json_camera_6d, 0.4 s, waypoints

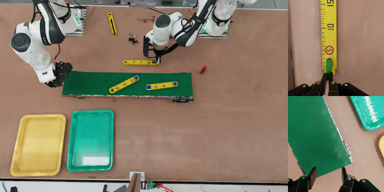R -444 -86 945, -1 31 95, -44 85 -28, 53. L 88 -235 1119, -1 30 95, 2 -95 30, 10. Camera 1036, 1 -32 -95
{"right": {"position": [-0.444, -0.086, 0.945], "rotation": [0.899, 0.417, -0.131, -0.437, 0.854, -0.283], "gripper": 0.053}, "left": {"position": [0.088, -0.235, 1.119], "rotation": [-1.000, -0.019, -0.001, 0.017, -0.953, 0.304], "gripper": 0.010}}

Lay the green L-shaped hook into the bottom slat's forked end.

{"right": {"position": [-0.444, -0.086, 0.944], "rotation": [0.899, 0.417, -0.131, -0.437, 0.854, -0.283], "gripper": 0.053}, "left": {"position": [0.092, -0.235, 1.120], "rotation": [-1.000, -0.027, -0.002, 0.025, -0.949, 0.315], "gripper": 0.000}}
